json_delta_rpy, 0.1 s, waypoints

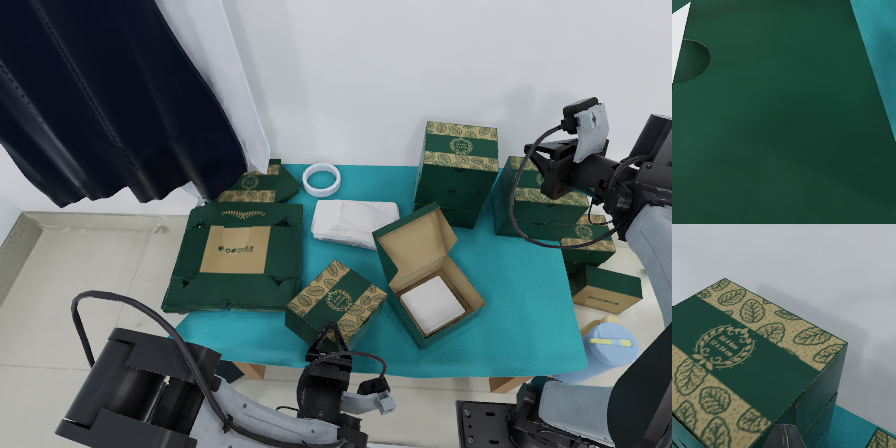R 391 -314 250, 79 50 -35, 53 -85 -1, 0. L 104 10 101, 96 -4 -27, -26 15 -95, 63. Camera -84 -34 738, 54 6 -84, 6 -100 -4

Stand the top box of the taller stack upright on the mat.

{"right": {"position": {"x": 0.0, "y": 0.1, "z": -0.3}, "rotation": {"roll": 0.0, "pitch": -0.3, "yaw": 0.3}}, "left": {"position": {"x": 3.3, "y": 4.3, "z": 0.2}, "rotation": {"roll": 0.7, "pitch": -1.2, "yaw": -0.1}, "grip": 0.63}}
